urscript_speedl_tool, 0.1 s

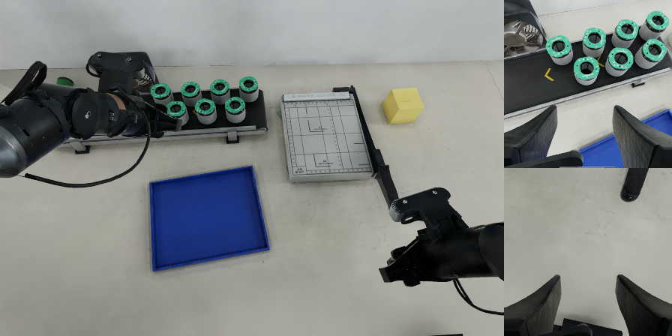R 260 520 97, -4 99 12, 96 0 29, 53. L -187 463 343, 13 82 55, 98 -1 -22, 54. Camera 589, 0 89 46, 100 0 0

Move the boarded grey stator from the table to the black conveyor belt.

speedl(in_tool([0.000, 0.000, 0.000, 0.00, 0.00, 0.00]), a=5) # right
rq_move(119) # right
speedl(in_tool([-0.004, -0.002, 0.000, 0.00, 0.00, 0.00]), a=5) # left
rq_move(113) # left
